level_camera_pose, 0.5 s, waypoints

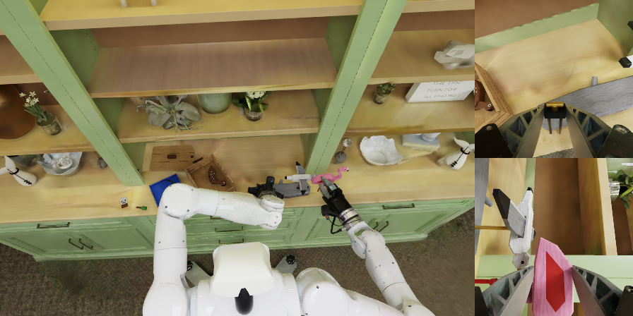R 342 1077 567, -43 3 90, -1 -100 3, 44. L 90 1118 564, -1 71 70, 97 17 -16, 23. Camera 1265, -2 84 54, 100 2 0
R586769392457503590499400503044 L523780391499571570597517484023

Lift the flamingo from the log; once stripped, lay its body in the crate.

R586769392457504590499400503000 L526782394496563577600508499000
